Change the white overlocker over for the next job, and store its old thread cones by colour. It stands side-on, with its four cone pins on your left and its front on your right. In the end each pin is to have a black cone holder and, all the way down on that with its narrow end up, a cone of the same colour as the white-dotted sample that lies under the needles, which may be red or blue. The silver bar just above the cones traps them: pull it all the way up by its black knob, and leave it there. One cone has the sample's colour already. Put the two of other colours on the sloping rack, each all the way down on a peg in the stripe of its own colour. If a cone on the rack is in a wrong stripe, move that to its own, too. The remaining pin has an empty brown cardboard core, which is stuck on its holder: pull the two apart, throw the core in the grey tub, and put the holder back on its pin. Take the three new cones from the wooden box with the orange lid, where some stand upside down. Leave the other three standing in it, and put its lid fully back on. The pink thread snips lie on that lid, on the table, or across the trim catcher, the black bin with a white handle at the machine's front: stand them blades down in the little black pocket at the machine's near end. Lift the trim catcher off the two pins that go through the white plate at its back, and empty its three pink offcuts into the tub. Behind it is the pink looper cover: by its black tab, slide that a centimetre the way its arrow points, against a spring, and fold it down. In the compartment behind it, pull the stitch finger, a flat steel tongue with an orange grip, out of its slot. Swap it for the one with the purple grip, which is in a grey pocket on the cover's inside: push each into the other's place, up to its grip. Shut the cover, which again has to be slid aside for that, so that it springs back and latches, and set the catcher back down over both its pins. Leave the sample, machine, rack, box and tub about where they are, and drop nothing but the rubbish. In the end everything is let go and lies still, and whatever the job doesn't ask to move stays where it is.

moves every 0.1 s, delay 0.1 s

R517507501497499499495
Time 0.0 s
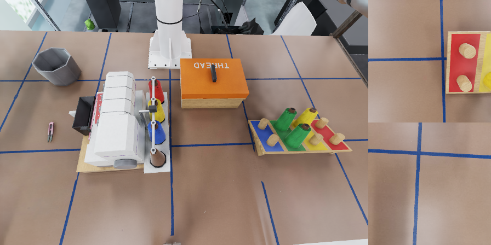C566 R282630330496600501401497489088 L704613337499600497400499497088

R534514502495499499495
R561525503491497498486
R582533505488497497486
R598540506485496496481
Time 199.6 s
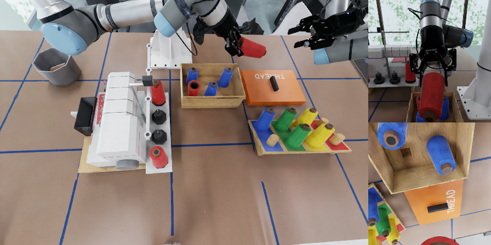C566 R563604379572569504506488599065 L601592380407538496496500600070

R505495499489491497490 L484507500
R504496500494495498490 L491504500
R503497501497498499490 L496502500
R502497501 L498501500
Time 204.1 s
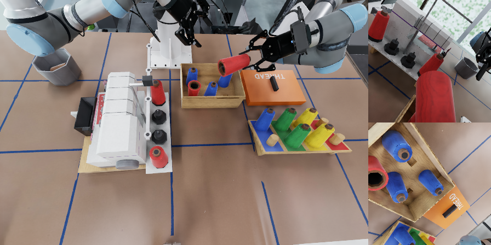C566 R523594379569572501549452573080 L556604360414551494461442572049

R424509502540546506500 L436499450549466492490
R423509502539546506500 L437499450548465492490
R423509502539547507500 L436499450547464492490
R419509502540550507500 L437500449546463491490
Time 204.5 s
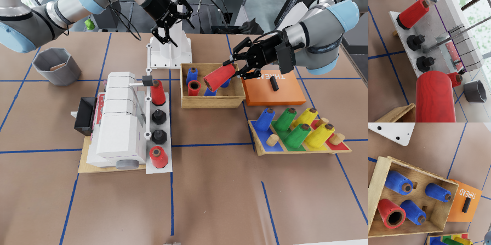C566 R505596379565576501572438531080 L540604348420559493442424530049

R415510502542553507500 L437500449545462491490
R411510502543556507500 L437500450545461491490
R409510502544558507500 L437500450544460491490
R408510502543559507500 L436499450543458491490
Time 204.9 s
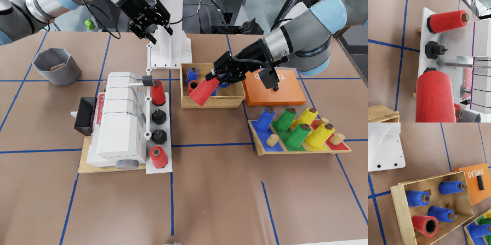C566 R485598380561579500577441476080 L525604335427568493434427481049

R407510503543560508500 L436499450542458491490
R408509503542560508500 L436499450541456491490
R410509503541560508500 L436499450539456491490
R418508503536555507495 L436499450538454491490
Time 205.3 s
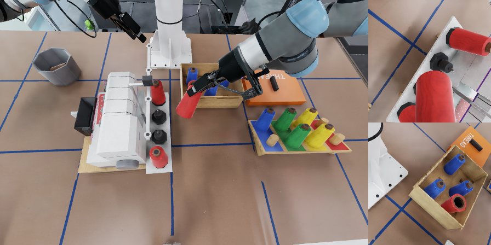C566 R463601380556583500554464424080 L510604323434575494445447436049

R426507502532550506495 L436499450537453491490
R441506502525540505494 L438499451535454491490
R454504502520531504490 L439500453533455490490
R470503501513521503500 L448509460528461492490
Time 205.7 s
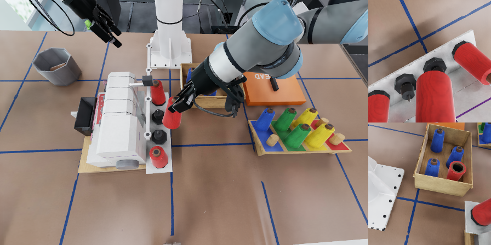C566 R445603381551586501518490402076 L495604311443582495473475407049

R482501501508512502500 L456519467524467493490
R490501501504507501500 L469529477516478495490
R495500500502503500500 L480536486510486497490
R498500500 L488529493506493498490
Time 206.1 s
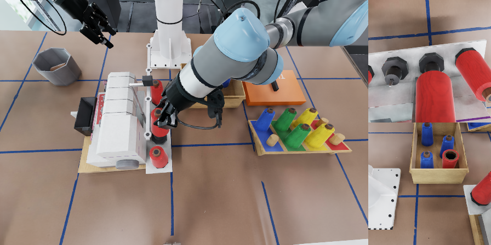C566 R439604381550587502505499400070 L484608302449586497499496400049

L494520497503496499490
L496511499
L498505499
L498502500
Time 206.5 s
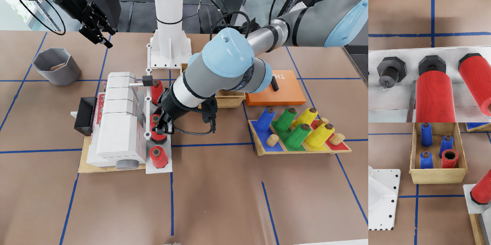C566 R439603381550586502504500400070 L482614301450587498504500400049

hold
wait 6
L500505501
L498510501
L497513501
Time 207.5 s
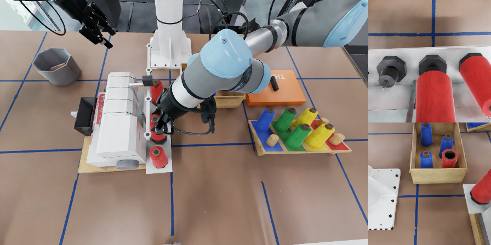C566 R439604381550587502504500400070 L482614301450587498505500400049

L497516501
L496516500
L495516500
L498521499
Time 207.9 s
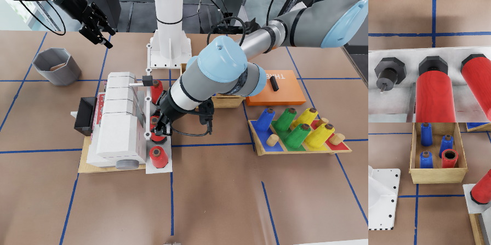C566 R439604381550587502504500400070 L481617301450587498505500400049

L500526499
L501526500
L502524500
L502519500
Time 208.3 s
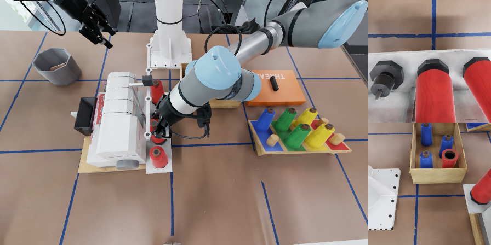C566 R439604381550587502504500400070 L480622301450587498504500400049

L503514500
L503509500
L503506500
L503504500
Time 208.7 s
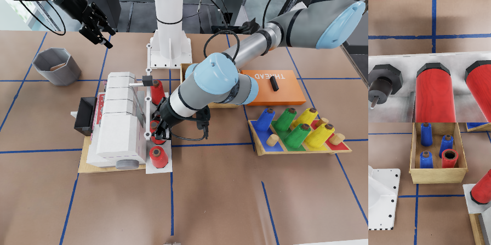C566 R439604381550587502504500400070 L480626301450587498504500400049

L503503500
L502502500
L502502500
L502502500
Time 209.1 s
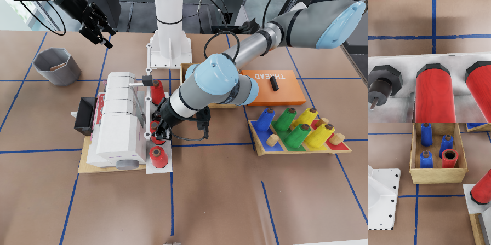C566 R439604381550587502504500400070 L480626301450587498504500400049

L502502500
L502502500
L502502500
L501502500
L501502500
L501502500
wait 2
R515505498 L501501500500500500521
R530511495 L501501500500500500521
R553520492 L501501500500500500521
R572528488 L501502500500500500521
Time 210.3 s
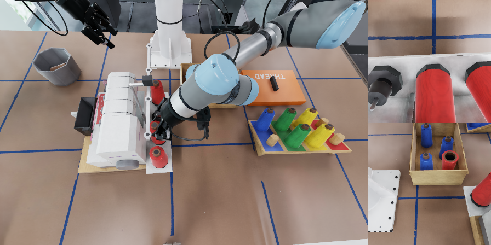C566 R442604380550586502504500400070 L481626301450587497504500400050

R586532486 L510485501500500500519
R596535485 L518467502
R601537485 L536454510494508502500
R604537485 L552446516488516503500
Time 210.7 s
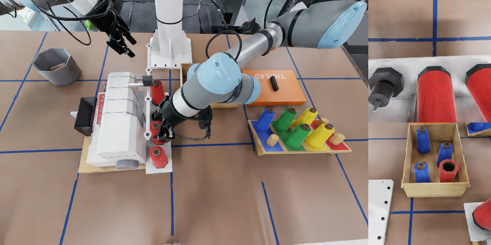C566 R461611377550586502504500400070 L483624301450587498504500400070

R605538485 L564453528480527505500
R605538484 L571462537474535507500
R605538484 L575470544470541508500
R605537484 L577475548467544509500
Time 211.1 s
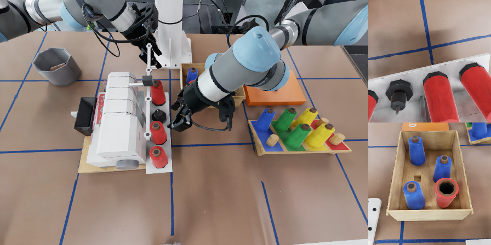C566 R486621373550586502504500400070 L497614307446584496486486402070

R601535485 L578478550465545509500
R596533486 L578479551463545509500
R580528488 L579480552462545509500
R565523491 L579480552460544509500
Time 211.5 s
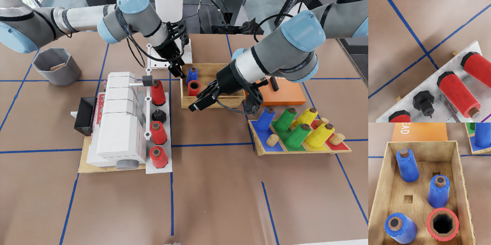C566 R510629370550587502504500400070 L516609318438578494454458422070

R544515494 L579480552459543508500
R527509496 L579480552458542508500
R515505498 L578480552457541508500
R508503499 L578480553456540508500
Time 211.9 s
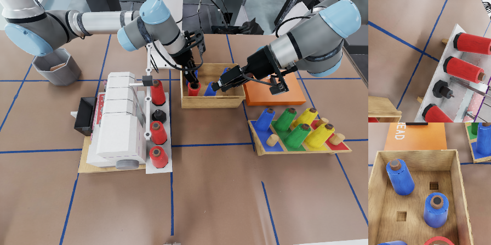C566 R522634368550587502504500400070 L535605331431572493436434460070

R504502499 L578480553455539508500
R502501500 L578480553454538508500
L579481553454537508500
L579481552453537508500
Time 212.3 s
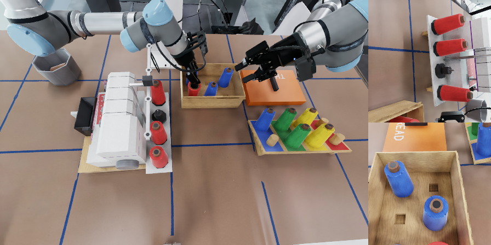C566 R524634368550587502504500400070 L554601343423564492436424509070

L579481552452535508500
L579482552451534508500
L580483552450533508500
L580483553450532508500
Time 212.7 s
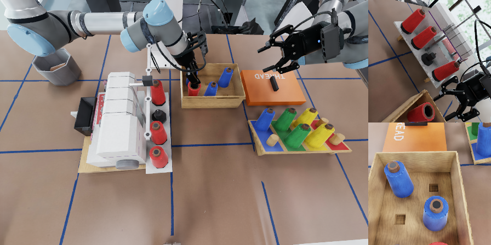C566 R524634368550587502504500400070 L573597356417555493451433555070

L580483553449531508500
L580483553448530508500
L575484549451527508500
L570486546454525507500
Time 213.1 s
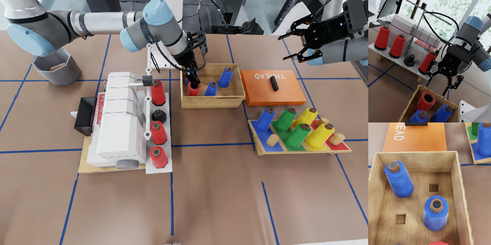C566 R523634368550587502504500400070 L592592368411546494474461588070

L557489538462520506500
L546491530469516505500
L531494520479511503500
L519496512487506502500
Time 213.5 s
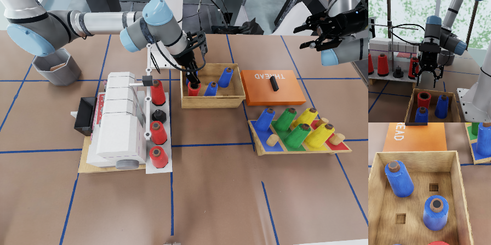C566 R523634368550587502504500400070 L607590378408539496492492599070

L510498506493503501500
L505498503497502500500
L502499501
hold
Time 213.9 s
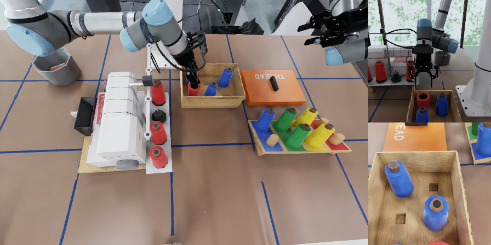C566 R523634368550587502504500400070 L610589380407538496496500600070

hold
hold
hold
hold
